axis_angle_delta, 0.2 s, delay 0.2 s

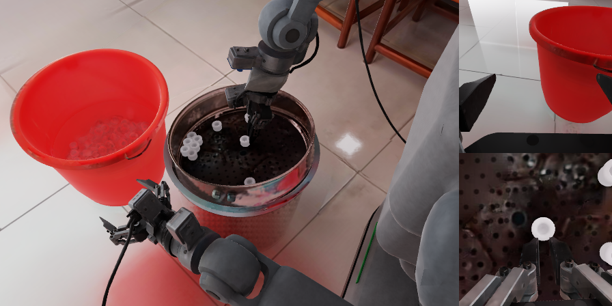R 377 -96 314, 8 23 -97, 64 -76 -13, 12. L 534 193 363, 94 -18 -29, -17 -98 4, 101. Camera 157 439 1078, 26 -51 -82, -89 -45 0

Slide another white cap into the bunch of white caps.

right position: 2.2 1.2 -0.3; rotation: 0.50 -0.31 0.81 0.1; gripper: 1.2
